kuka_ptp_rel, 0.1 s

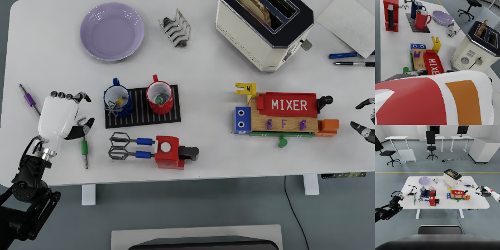R joints 3 -71 53 93 -57 -15 10, 411 -368 215, 44 77 -46, 89 -32 32, 30, tips -50 106 196, -57 157 213, -55 106 159, -75 108 152, -96 111 146. L joints -23 41 -34 -72 109 33 0, 469 276 137, 36 -72 -60, 89 7 46, 39, tips 34 106 189, 38 178 197, 42 129 142, 58 138 132, 77 146 123. Camera 166 35 1075, 26 -1 -97, -3 -100 0

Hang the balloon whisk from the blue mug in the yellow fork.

R: PTP_REL {A1 -1.10, A2 -0.74, A3 0.48, A4 1.37, A5 0.99, A6 -1.70, A7 0.15}
R: GRIP(36.2)
L: PTP_REL {A1 0.69, A2 -2.04, A3 -2.64, A4 1.64, A5 3.33, A6 -1.21, A7 -1.15}
L: GRIP(44.8)
